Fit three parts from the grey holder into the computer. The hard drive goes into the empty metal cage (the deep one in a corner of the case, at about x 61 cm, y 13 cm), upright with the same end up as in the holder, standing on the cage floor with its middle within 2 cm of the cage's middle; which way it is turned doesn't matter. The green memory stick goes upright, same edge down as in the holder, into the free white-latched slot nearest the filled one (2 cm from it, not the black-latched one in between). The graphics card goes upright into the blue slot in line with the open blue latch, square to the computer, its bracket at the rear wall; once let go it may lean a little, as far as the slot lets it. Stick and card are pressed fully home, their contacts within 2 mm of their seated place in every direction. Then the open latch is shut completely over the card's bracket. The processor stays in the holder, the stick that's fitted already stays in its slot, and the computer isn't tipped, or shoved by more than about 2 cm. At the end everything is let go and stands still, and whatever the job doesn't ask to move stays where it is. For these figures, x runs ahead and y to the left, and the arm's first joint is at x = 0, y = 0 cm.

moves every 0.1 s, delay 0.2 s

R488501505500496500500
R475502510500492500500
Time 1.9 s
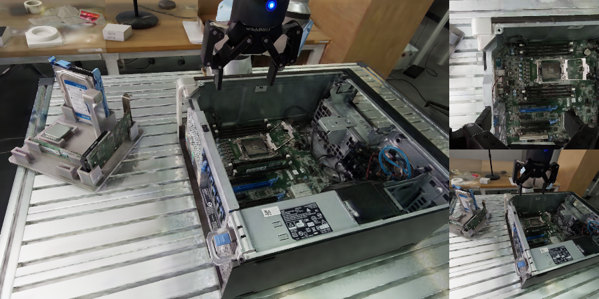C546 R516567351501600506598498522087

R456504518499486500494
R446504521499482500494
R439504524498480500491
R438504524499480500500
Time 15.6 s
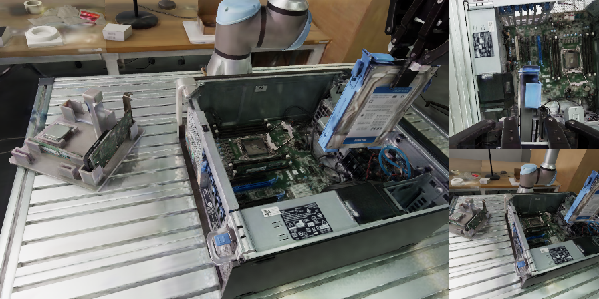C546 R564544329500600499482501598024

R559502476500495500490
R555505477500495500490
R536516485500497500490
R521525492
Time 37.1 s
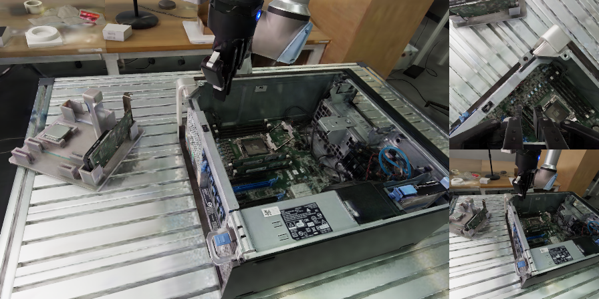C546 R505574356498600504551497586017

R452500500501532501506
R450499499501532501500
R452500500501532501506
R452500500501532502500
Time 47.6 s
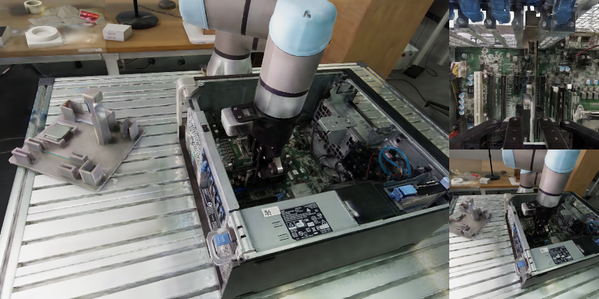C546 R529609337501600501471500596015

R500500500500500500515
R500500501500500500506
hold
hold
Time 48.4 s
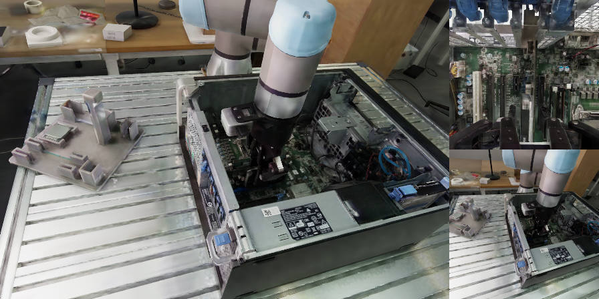C546 R529609338501600501471500596030

R500450501
R500438500
R500435500
R485443495501500496493
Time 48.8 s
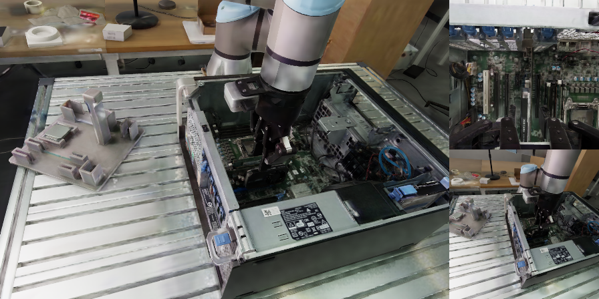C546 R528595337501600500471500596030

R470454491503500491493
R451477485504501486483
R444491483505501484490
R440503482506501483481
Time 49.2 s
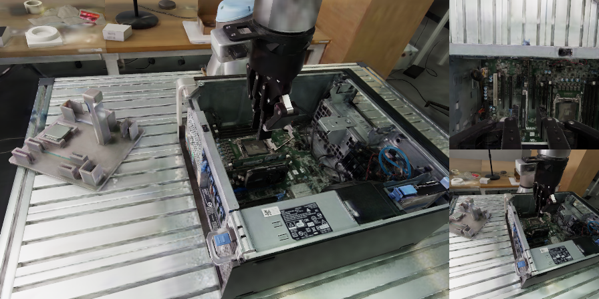C546 R522576335507600502471500596023

R441503482506500483491
R456516486504500487488
R471529491503500491500
R491537498502500496500
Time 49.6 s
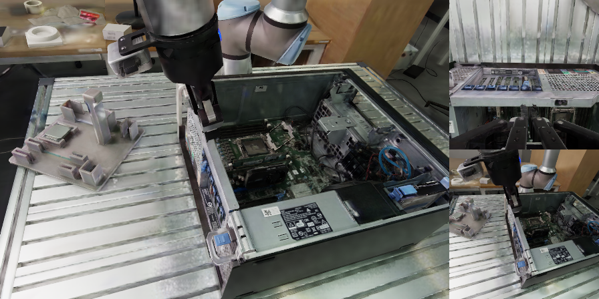C546 R501576329527596508472500596004

R498536500
R503523502
R502511501
hold
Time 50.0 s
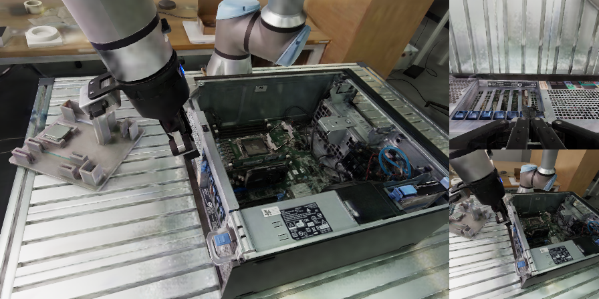C546 R496587327532594510472500596001

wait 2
R503505501
R505509501
R504510501
R502508500
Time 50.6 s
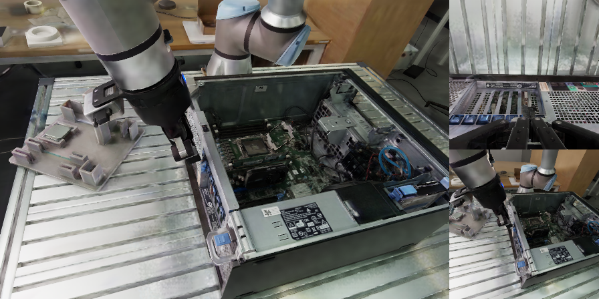C546 R497589328532594510472499596001

R500507500
R500507500
R501506500
R502506500
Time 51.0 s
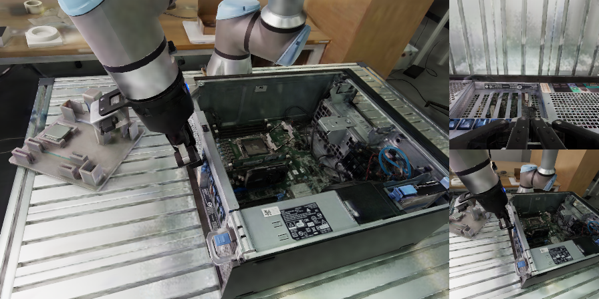C546 R498592328532594510472499596001

R504505501
R505504501
R505502502
R505500501
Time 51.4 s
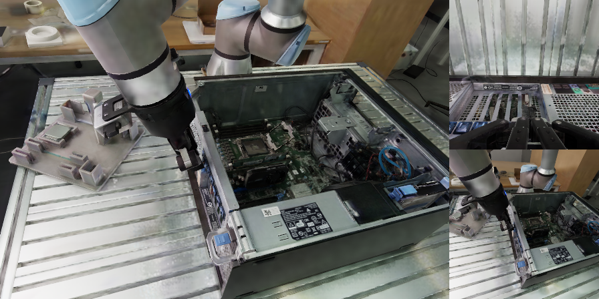C546 R498594328532594510472499596001

R503499501
R502499500
R502499501
R502499501
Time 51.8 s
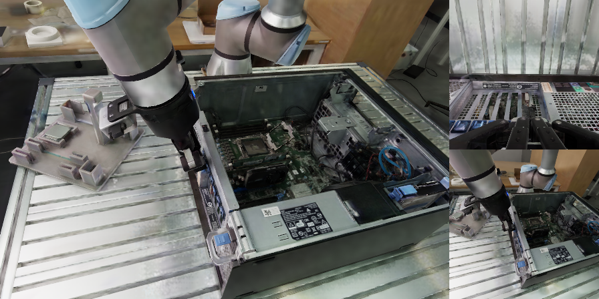C546 R500595328532594510472499596001

R502499501
R502499501
R502499501
R502499501
R502500501
R502500501
R502500501
R502500501
R502500501
R496498499
R490497497
R485485496
R484475496
R487468496500500500519
R489469497500500500519
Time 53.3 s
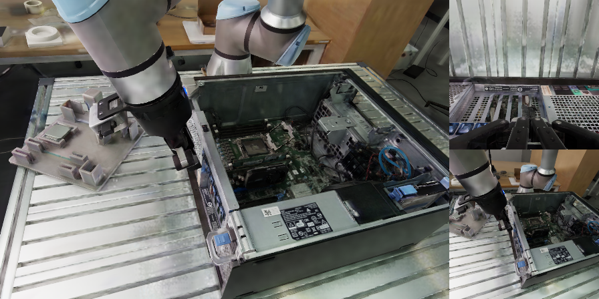C546 R496592327533594510472499596001

R492473498500500500534
R492476499500500500521
R493478499500500500533
R493478499500500500521
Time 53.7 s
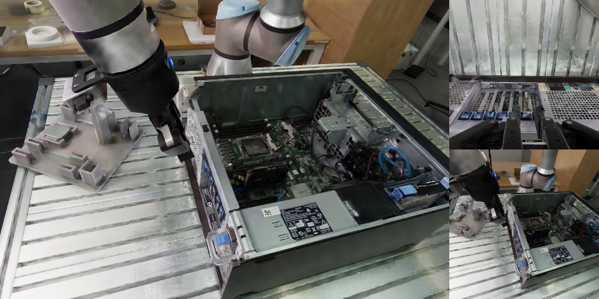C546 R493582326533594510472499596025

R496485499500500500517
R498493500
hold
hold
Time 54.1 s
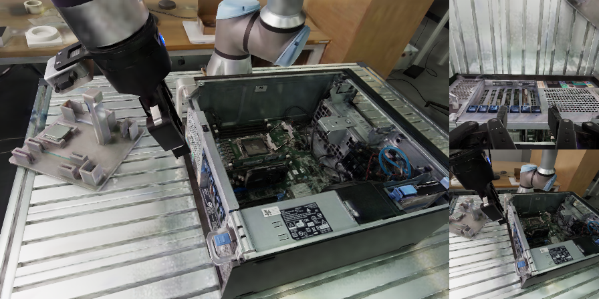C546 R491576326533594510472500596053

hold
hold
hold
hold
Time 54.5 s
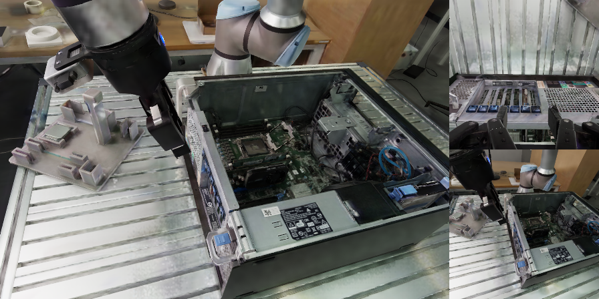C546 R491576326533594510472500596053

hold
hold
hold
hold
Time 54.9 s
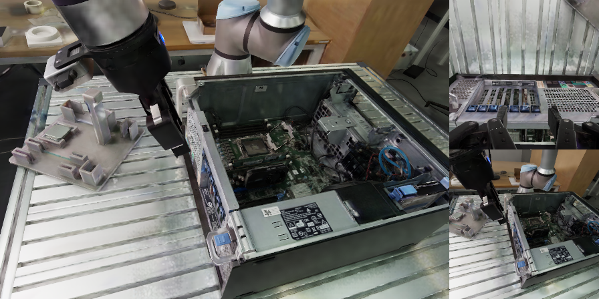C546 R491575326533594510472500596053

hold
hold
hold
hold
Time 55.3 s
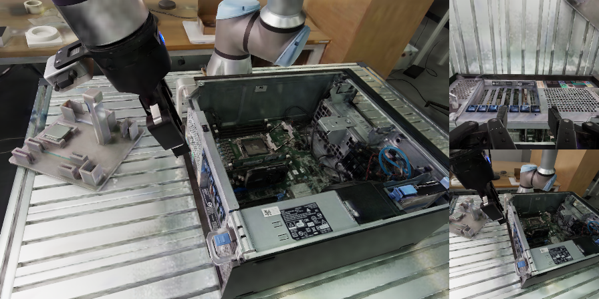C546 R491575326533594510472500596053

done
